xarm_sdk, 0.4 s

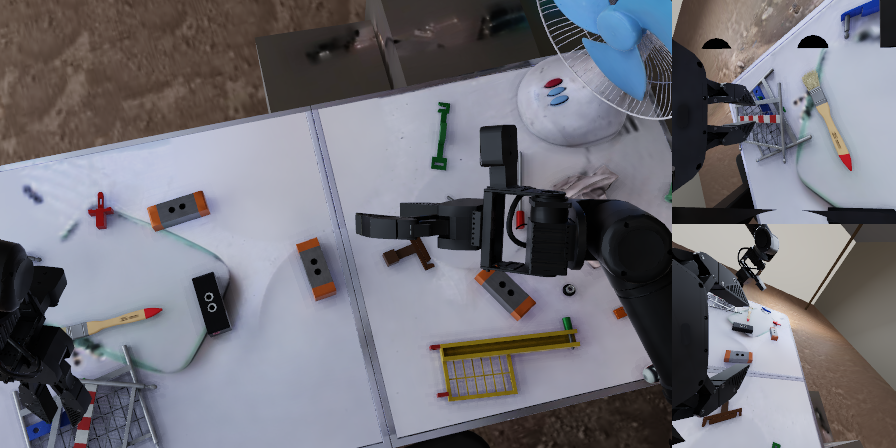R 449 -133 205, 51 68 -53, 18 -69 -70, 107. L 358 366 63, -41 16 -90, -44 -90 4, 32. Camera 150 21 1112, 32 -11 -94, -33 -94 0
right.set_servo_cartesian([449.3, -132.5, 205.3, -127.1, -28.2, -17.2])
right.set_gripper_position(847)
left.set_servo_cartesian([358.5, 366.0, 63.1, 177.3, 25.9, -27.3])
left.set_gripper_position(251)

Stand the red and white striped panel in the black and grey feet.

right.set_servo_cartesian([449.4, -132.7, 205.3, -127.1, -28.3, -17.2])
right.set_gripper_position(845)
left.set_servo_cartesian([354.9, 385.2, 61.8, 179.6, 28.5, -24.2])
left.set_gripper_position(240)
